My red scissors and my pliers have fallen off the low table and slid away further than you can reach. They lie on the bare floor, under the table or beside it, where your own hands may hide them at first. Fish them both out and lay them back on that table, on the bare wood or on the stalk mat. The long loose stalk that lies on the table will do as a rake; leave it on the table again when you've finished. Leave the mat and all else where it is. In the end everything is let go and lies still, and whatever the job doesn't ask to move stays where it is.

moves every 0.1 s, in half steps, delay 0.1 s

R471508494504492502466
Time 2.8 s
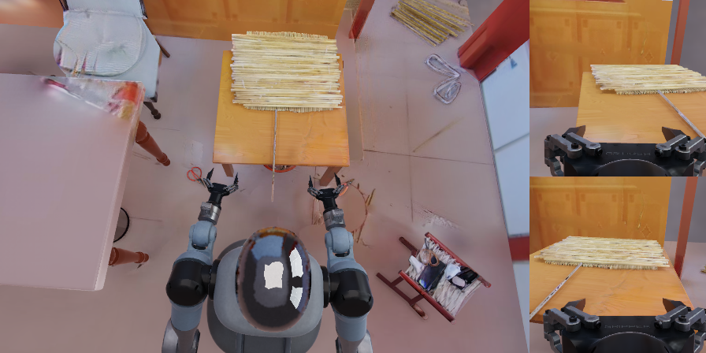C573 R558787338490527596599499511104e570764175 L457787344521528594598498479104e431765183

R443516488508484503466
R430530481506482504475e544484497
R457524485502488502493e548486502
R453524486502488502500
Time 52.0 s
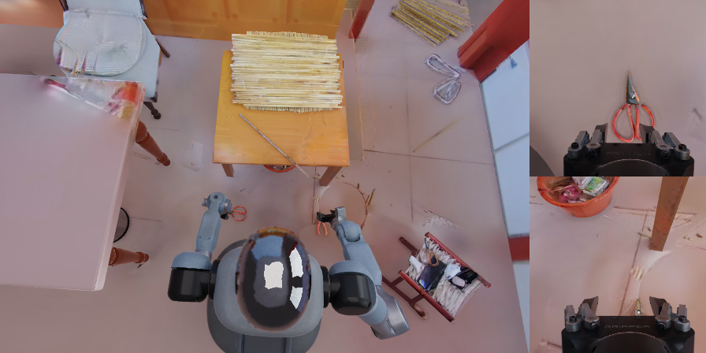C573 R576874310486589544598508516071e600764198 L450897314508600501521497598045e434784231

R513542481490506495500e506506520 L519538511496492496500
R513540483490504495500e514502527 L523538508496492496500
R520554476485506491500 L533552513496490494500
R520566472481508491500 L541560517496488494500e521498569
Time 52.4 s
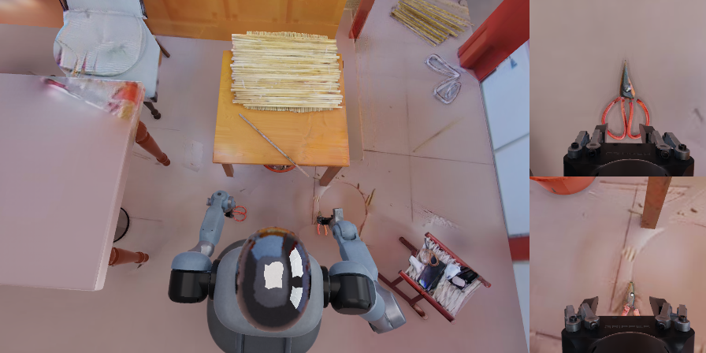C573 R579884306493593536599504510071e599767202 L456907317512599500514499599045e435784240

R511542481488504495500e502508530 L523538508496492496500e502496548
R513542489490504497500e511506537 L502516498
R517558489488504495500 L494504500
R517566485486504495500
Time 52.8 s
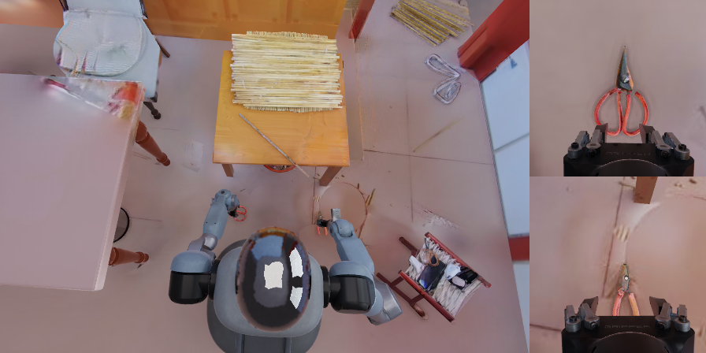C573 R581893302496596528600502506071e598769207 L460913318515599498509500600045e437784248

R509544487490502497500 Le482496505
R506536498e509502533 Le478496506
R500536504e511502537 L494500500
R508534503
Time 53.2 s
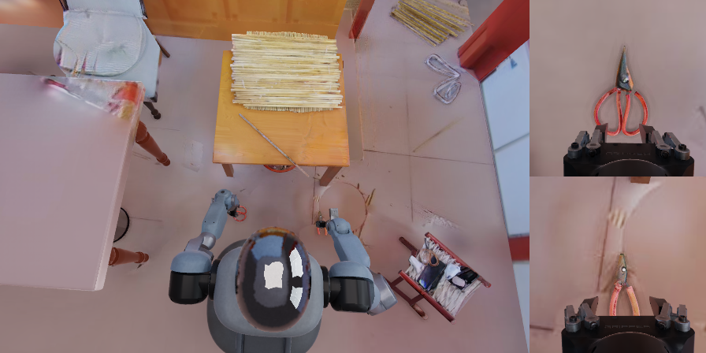C573 R582904300499598522600501504071e596773215 L460913318515599498509500600045e435784249

R508528503
R500522504
R500518502 Le481496508
R500516502e510496523 Le479494508
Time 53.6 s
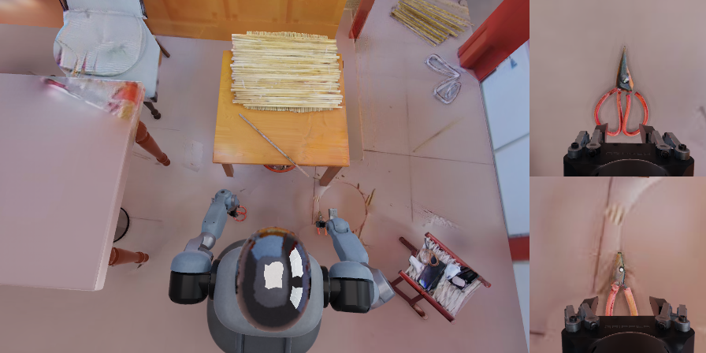C573 R583910301499598521600500504071e596774220 L461913318515599498509501600045e434784249

R500514502e512496525 L494498504
R508512503 L502498504
R506514504 L502498504
R500510502
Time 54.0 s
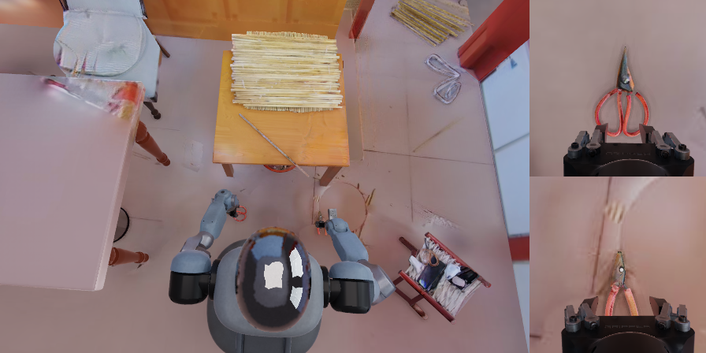C573 R583913301499598521600500504071e597773223 L460913318514599498509501600045e432783250

R498504502
Re509496507 Le488496505
Re509496507 Le488496505
R504498504 L494500500
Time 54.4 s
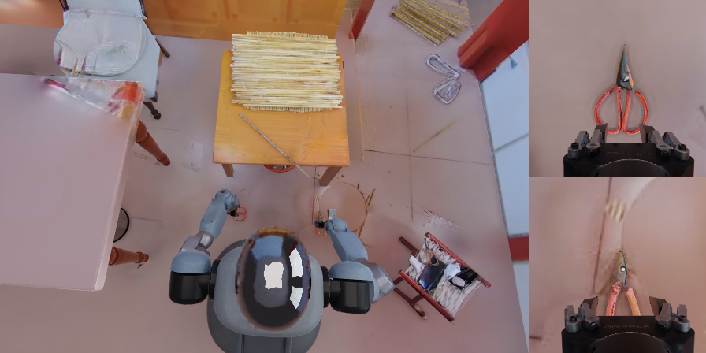C573 R582914301499598521600500504071e597774224 L461913318515599498509501600045e431783251

R504498504
R504498502
hold
hold
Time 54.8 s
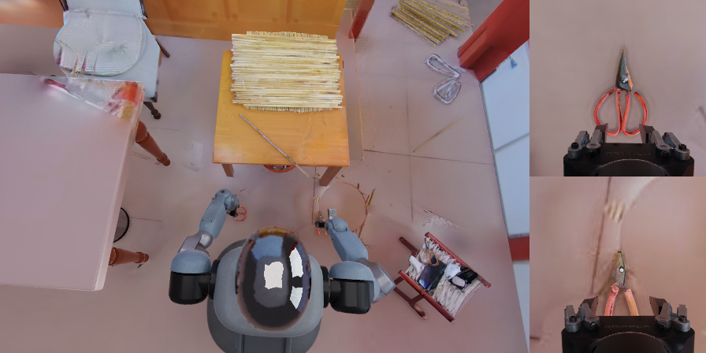C573 R583914301499598521600500504071e597773225 L460913319515599498509500600045e431783251

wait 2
R498504500 L500508500
R496508500 L500514498
R494512498 L500516498
R492514499 L500514500
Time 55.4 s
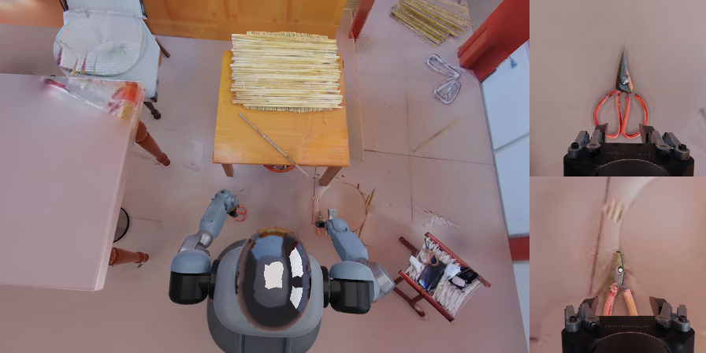C573 R583914301500598521600500504071e597774225 L460914319514599499509500600045e431782252

R494514498 L500514500
R496510498e505498516 L500512498
R496512498e505498518 L502512498e495496514
R504514500 L502514500e495496518
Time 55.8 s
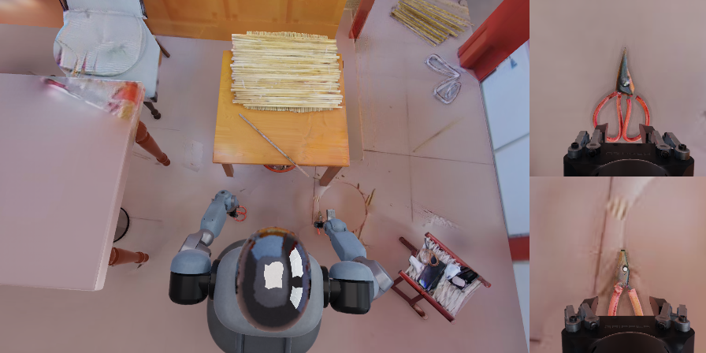C573 R582917301499598521600500504071e596774227 L460917318515599498509500600045e432782254

R504516498 L494514502
R496516500 L496516500
R496516500 L502516500
R498512500 L502510498
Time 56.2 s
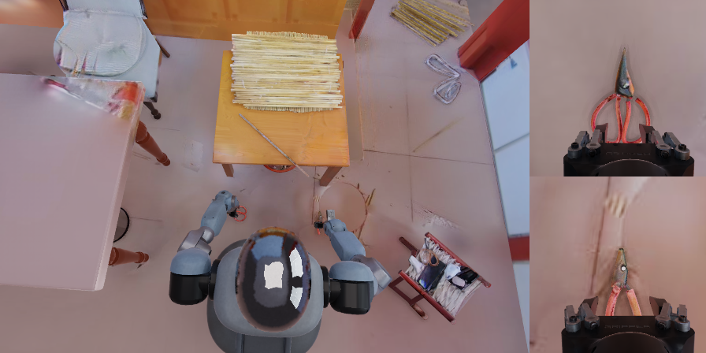C573 R582919301499598521600500504071e595775230 L460920319515599499509500600045e433782257

R500512498 L500510498
R498514500 L500514500
R496516500e495502518 L502516500
R498516498e495502518 L500516500
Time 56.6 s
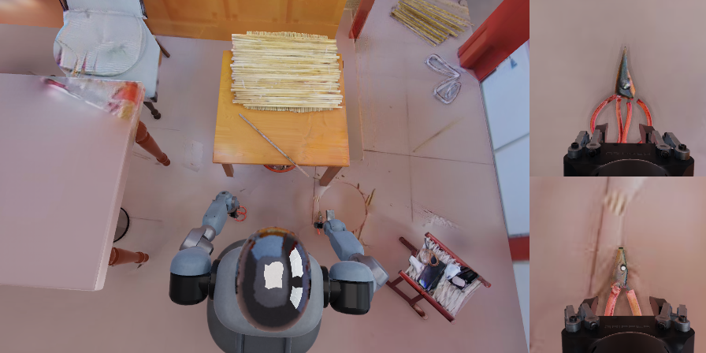C573 R582921301499598521600500504071e594775231 L460922319515599499509500600045e434782259

R502514498 L500514500
R500516498 L500512498e502494520
R496516500 L500510498e501494518
R498510500 L492506501
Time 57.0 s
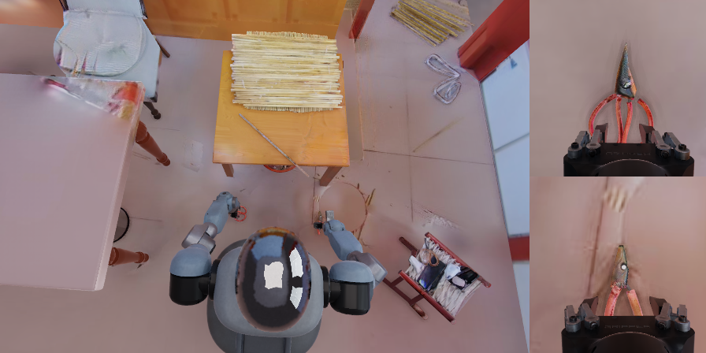C573 R582925301499598521600500504071e592776234 L460925319515599499508500600045e436781263

R500504498 L498504500
L504504500
R496502500 L502504500
R496502500 L500504500
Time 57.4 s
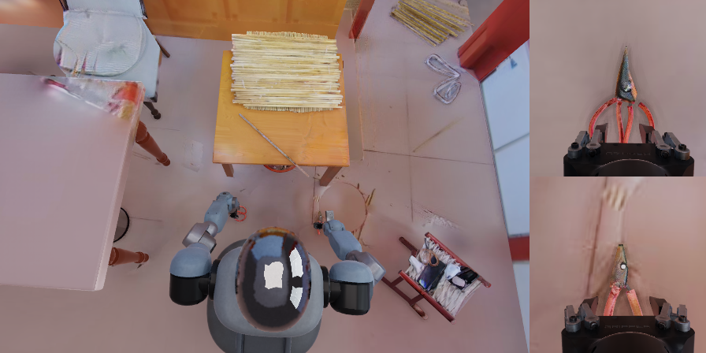C573 R583925301500598521600500504071e591776235 L460926318515599498509500600045e437780264

R496502500 L502504502
R496500500 L504504502
R496500500 L502504500
R500500500 L500500500
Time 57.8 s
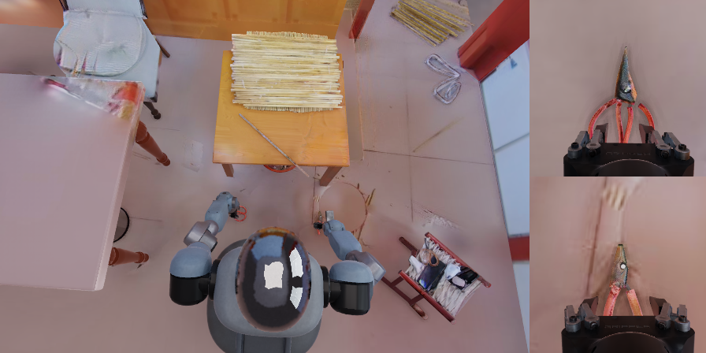C573 R583926301500598521600500504071e591776235 L460927319515599498509501600044e438780265

L500500500
hold
hold
R500500500500500500460 L500498500500500500460
R500500500500500500460 L500496500500500500460
